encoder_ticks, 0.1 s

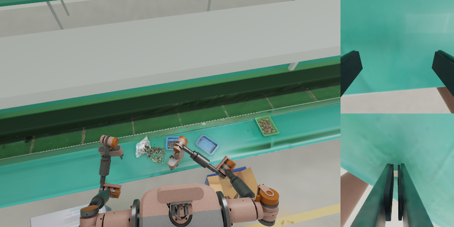R joints 143 -99 -140 -71 36 111 10, 382 -28 12, 1 1 -100, 71 -70 0, 4. L joints -114 -85 104 -109 -13 132 -19, 446 409 87, -2 0 -100, -1 -100 0, 78. Camera -81 31 1386, 56 -3 -83, -9 -100 -2
3679,919,461,1243,2456,3311,2158,4,756,1079,3229,803,1896,3550,1831,78

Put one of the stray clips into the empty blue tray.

3682,919,465,1241,2461,3317,2158,0,756,1079,3229,803,1896,3550,1831,78
